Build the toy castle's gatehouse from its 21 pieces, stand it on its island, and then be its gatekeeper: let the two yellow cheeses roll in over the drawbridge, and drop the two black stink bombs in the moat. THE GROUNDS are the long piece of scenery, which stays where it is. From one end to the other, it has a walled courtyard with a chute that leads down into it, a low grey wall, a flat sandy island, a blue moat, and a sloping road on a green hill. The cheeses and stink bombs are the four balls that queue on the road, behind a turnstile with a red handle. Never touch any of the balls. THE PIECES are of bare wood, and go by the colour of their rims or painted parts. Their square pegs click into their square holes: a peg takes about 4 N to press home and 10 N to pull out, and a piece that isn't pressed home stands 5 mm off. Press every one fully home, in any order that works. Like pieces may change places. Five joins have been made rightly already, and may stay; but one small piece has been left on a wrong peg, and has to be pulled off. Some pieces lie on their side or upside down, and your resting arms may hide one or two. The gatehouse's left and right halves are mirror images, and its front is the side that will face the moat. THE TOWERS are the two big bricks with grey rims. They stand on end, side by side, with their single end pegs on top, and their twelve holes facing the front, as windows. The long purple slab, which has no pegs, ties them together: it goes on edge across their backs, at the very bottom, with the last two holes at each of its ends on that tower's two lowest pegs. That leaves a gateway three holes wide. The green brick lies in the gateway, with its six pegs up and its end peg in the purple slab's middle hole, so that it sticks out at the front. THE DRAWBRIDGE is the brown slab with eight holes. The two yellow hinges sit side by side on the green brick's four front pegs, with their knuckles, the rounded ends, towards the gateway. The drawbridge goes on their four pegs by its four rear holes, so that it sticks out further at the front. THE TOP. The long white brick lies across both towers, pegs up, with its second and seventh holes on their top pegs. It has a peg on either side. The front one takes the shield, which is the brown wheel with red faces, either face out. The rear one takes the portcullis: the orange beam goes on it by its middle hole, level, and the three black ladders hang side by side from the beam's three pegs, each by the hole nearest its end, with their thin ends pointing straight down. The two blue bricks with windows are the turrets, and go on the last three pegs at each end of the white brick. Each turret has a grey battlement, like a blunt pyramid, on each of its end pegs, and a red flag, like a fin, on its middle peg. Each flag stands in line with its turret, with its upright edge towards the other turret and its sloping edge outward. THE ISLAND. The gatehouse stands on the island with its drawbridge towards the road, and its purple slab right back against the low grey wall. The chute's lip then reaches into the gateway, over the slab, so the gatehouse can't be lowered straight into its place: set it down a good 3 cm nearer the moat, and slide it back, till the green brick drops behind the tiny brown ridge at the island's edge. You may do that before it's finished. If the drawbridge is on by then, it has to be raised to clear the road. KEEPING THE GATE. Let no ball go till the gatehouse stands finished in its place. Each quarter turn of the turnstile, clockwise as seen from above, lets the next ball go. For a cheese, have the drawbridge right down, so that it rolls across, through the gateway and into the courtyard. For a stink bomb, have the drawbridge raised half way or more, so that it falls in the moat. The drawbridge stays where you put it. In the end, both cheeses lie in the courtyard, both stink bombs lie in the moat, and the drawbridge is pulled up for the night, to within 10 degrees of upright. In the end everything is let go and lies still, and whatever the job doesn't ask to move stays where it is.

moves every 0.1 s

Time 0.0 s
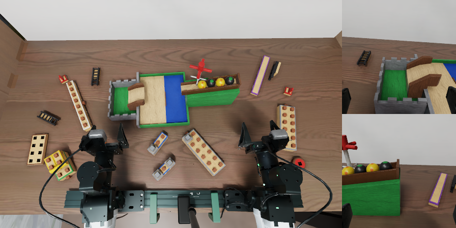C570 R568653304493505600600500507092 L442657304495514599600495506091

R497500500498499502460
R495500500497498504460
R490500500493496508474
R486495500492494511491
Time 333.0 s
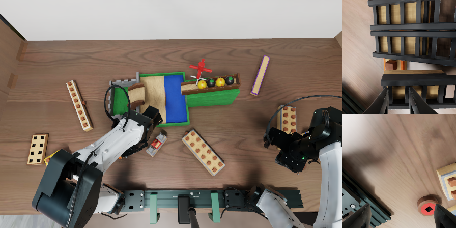C570 R591669279500600500559500581057 L452686288456589492577543547019

L500498501
L500498501
L500498501
L500491501
L500483501
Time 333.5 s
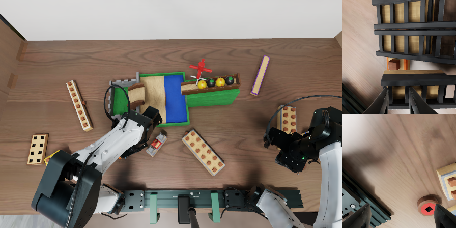C570 R591669279500600500559500581057 L451685286455589491577544546019

L501470503502499497490
L502461508504499495490
L498467505507498488490
L494477501508498482490
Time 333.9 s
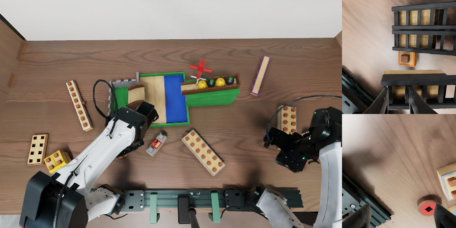C570 R591669279500600500559500581057 L450674287460591495578537551019

L492490495508499479490
L493502491507502479490
L495516490507505481490
L497522491507507483490
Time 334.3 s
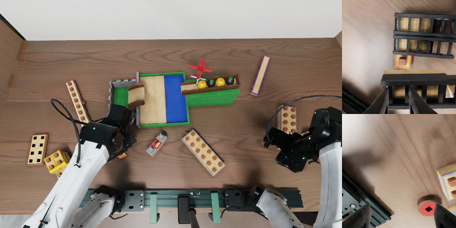C570 R591669279500600500559500581057 L445674285478597509581513557019

L500524492504508487490
L503523494501507491490
L504521496500506493490
L503517497500505495490
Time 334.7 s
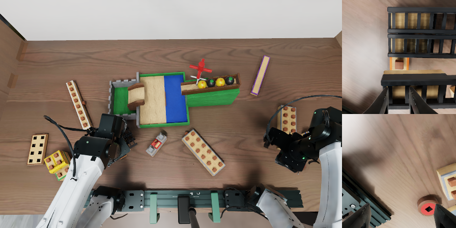C570 R591669279500600500559500581057 L445680284486598514584504554019

L502513497500504496490
L502512498500503497490
L502512499499502497490
L502513499499502497490
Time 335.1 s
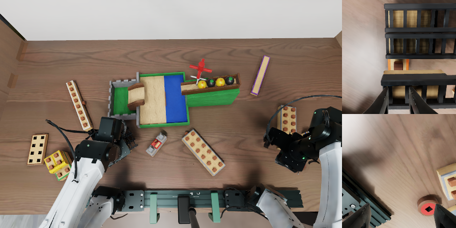C570 R591669279500600500559500581057 L445683284488598516585502553019

L502513498498502497490
L502510497498502498490
L502508497498501498490
L501506499498501498490
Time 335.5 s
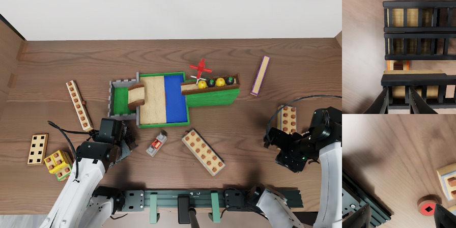C570 R591669279500600500559500581057 L445684284488598516585501553019

L501505499498501498490
L502505499498501498490
L502505499498501498490
L502505499498501498490
L502505499498501498490
L502505499
L501504499
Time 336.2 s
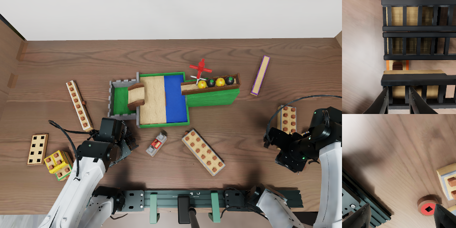C570 R591669279500600500559500581057 L445685284489598515585501553019

L501502499
hold
hold
hold
L499504501
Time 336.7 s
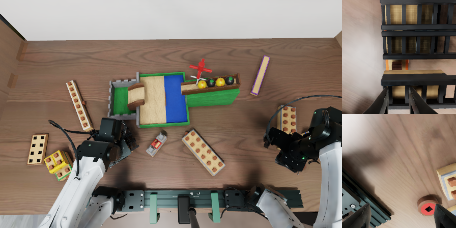C570 R591669279500600500559500581057 L445686284490598515585501552019

L498506502
L498505501
L498506500
L498507502
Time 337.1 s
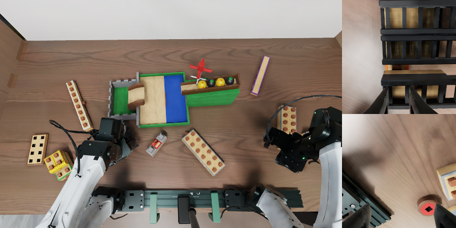C570 R591669279500600500559500581057 L445687285490598515585501552019

L499506501
L500503500
hold
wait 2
L498502501501500500490
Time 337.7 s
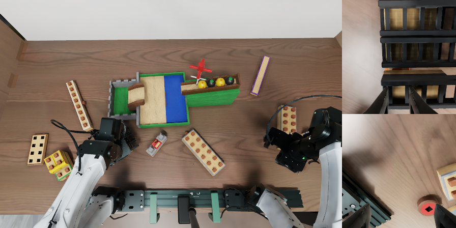C570 R591669279500600500559500581057 L445688285490598515585501552019

L497504503
L497503502
L498502501
hold
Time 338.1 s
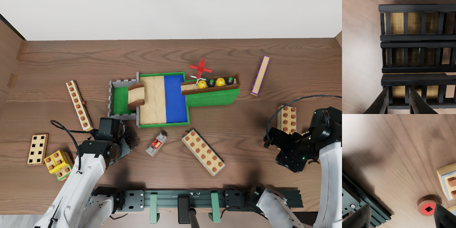C570 R591669279500600500559500581057 L444689286490598515585500552019

hold
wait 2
L500501499
L500502499
L500503499
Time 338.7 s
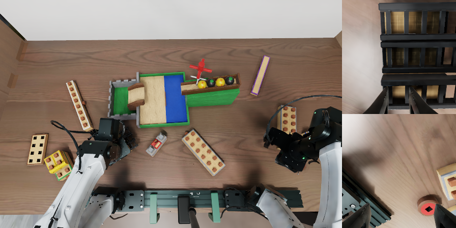C570 R591669279500600500559500581057 L444690286490598515585500552019

L500503499499500500490
L500502499
hold
L500502499
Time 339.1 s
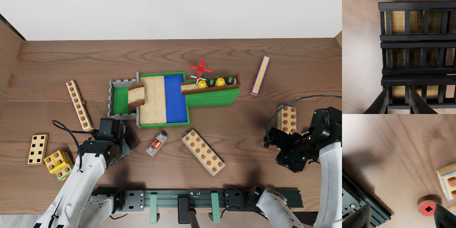C570 R591669279500600500559500581057 L444691285490598514585501552019

L500504499
L500505499
L500504499
L500503499
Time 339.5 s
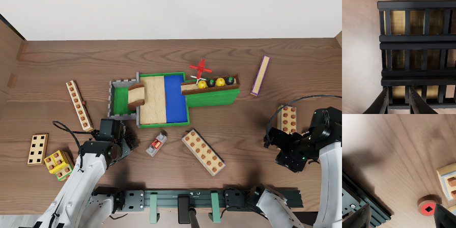C570 R591669279500600500559500581057 L444692285490598515585501552019

L500502499
L500502499
L500502499
L500502499
L500502499
L500502499
L500501498
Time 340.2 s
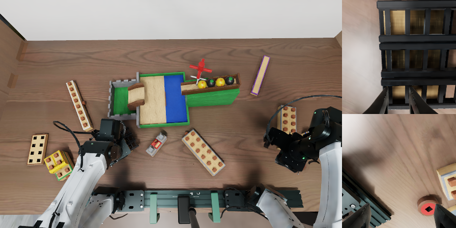C570 R591669279500600500559500581057 L444692285490598515585501552019

hold
L500504499
L500508499
L501509496498500500490
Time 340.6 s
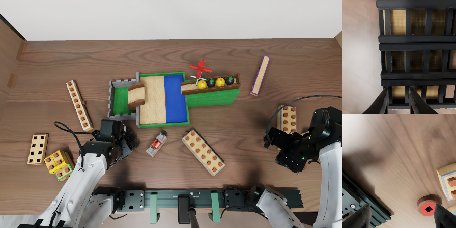C570 R591669279500600500559500581057 L444693286490598515585500552019

L501509493497500499490
L501509492497500499490
L501511491496500499490
L501511491496500499490
L500511491496500500490
L500511491496500500490
L500511491496500500490
L500507494497500500490
L500503496499500500490
L500501499
L500499501500500500490
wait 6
L500498500
L500497500
L500498500500500500514
L500499500499500500510
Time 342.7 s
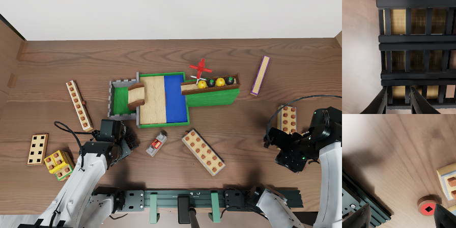C570 R591669279500600500559500581057 L444693285490598515585501552026

L500499500499500500506
L500498500
L500497501
L500497501
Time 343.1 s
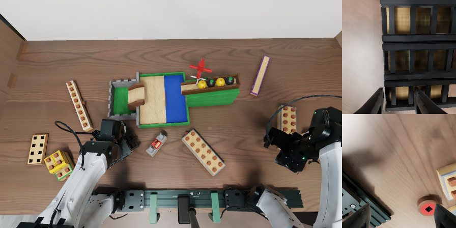C570 R591669279500600500559500581057 L444693285490599514585501552029

L501497501
L500497501
L500497501
L501497501
L500497501
L500497501
L501497501
L500497501
L500497501
L500497501
L501497501
L501497501
L500497501
L500497501
L501497501
L501497501
L500497501
L500497501
L501497501
L501497501
L500497501
L500497501
L501497501
L501497501
L500497501
R504494506502502498500 L501489500
R507489512504503497500 L502482499
R511480521507507494520 L497468500501500500500
R514473527509510492520 L491457506503500500500
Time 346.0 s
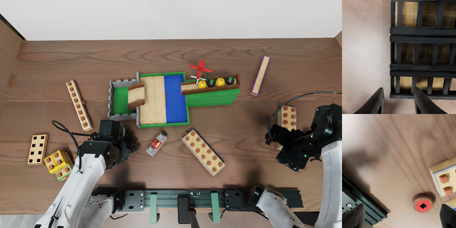C570 R592666282503600503561496579072 L443689281490599508585504553029

R513474524509514491510 L479457508503500500500
R511478520508517492500 L470464506501502500500
R509482516508517493500 L468471502500504500500
R509484515508519493500 L468475497499506500500
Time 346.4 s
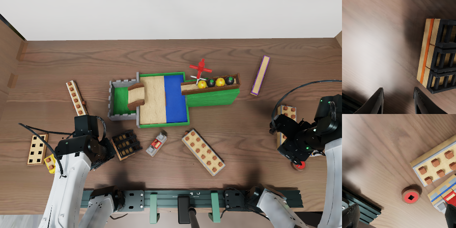C570 R595660287511599509570486570077 L433680280490599505582506557029

R508485513508520493500 L467477493498507499500
R507486512508519494500 L469480492498507499500
R507487510509520494500 L470481489499508499500
R507488509509520494500 L469481485500508498500
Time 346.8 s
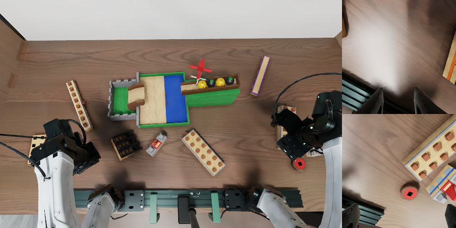C570 R596659289518598511580479557077 L422676274492600500582507557029

R506488508509519494500 L472482486500508498500
R505489506510520494500 L473482484501508498500
R505490506511521494500 L474483480501508497500
R505492504510519495500 L477484482501508498500
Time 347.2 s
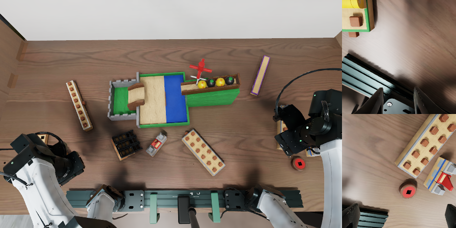C570 R596656291525596515587471540077 L413674265497600497582504557029

R505497502509522496500 L479484481502509498500
R504500500509524496500 L480484477503508498500
R504504498510526496500 L482485478503507499500
R505505497511527495500 L485487483503508499500
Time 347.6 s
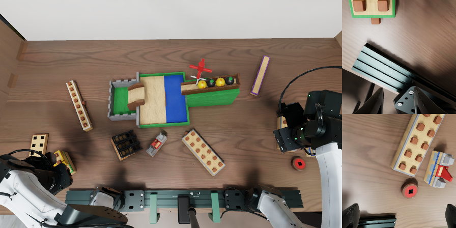C570 R597656292532593517592465519077 L408671256501600497583501556029

R506506496512528496500 L490489493503507500500
R506506495513528496500 L493490500503506501500
R507507494513528496500 L496490504503504502500
R507508494514528496500 L496490504503502502500
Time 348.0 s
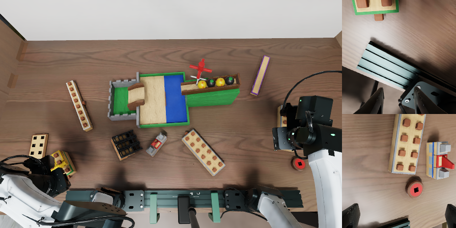C570 R598659291539590519592461492077 L407671254502600498585499552029

R508510494514528496500 L495490504502501502500
R508511494514528496500 L495490504502501502500
R509512493515527496500 L495490504502500502500
R509512493516527496500 L496490504502500502500
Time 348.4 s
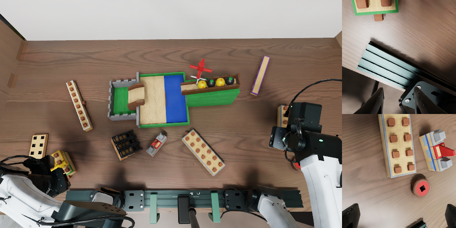C570 R599663290547586521585462464077 L407671254502600498586499551029

R510513491516527496500 L496490504502500502500
R510513491516526496500 L495490504502500502500
R511515490516526496500 L495490504502500502500
R512516490516525496500 L495490504502500503500
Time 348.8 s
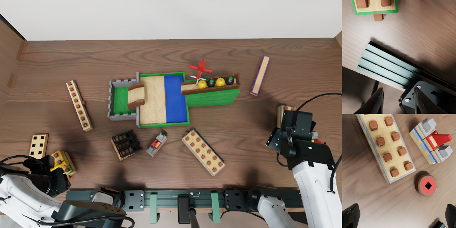C570 R601668288554581522573467440077 L407671254502600498586499551029

R513518489517525496500 L495491504502500502500
R513519487517525496500 L496491504502500502500
R514520484517525496500 L496491504502500502500
R516521483517526496500 L495491504502500502500
